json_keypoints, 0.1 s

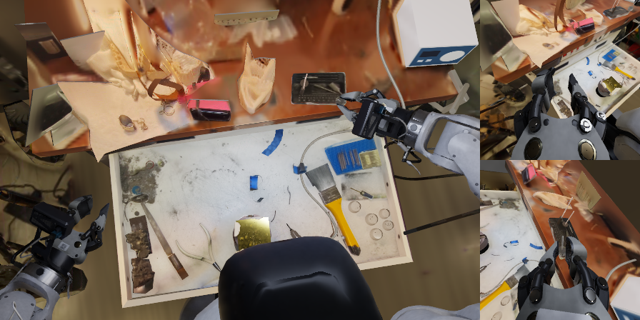R 470 -214 358, 57 74 -36, 81 -44 38, 12. L 316 303 381, 78 -52 -36, -55 -84 1, 24. Camera 184 41 1275, 20 -3 -98, -13 -99 0
{"right": {"points": [401.7, -303.3, 400.8, 456.9, -207.2, 351.9, 483.1, -221.5, 364.2]}, "left": {"points": [222.7, 365.1, 424.4, 304.0, 285.0, 381.3, 327.9, 321.4, 380.8]}}

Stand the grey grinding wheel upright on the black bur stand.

{"right": {"points": [429.1, -288.0, 400.6, 497.5, -196.0, 363.7, 512.9, -208.1, 367.6]}, "left": {"points": [222.8, 365.1, 424.4, 303.9, 284.8, 381.3, 328.1, 321.5, 380.8]}}
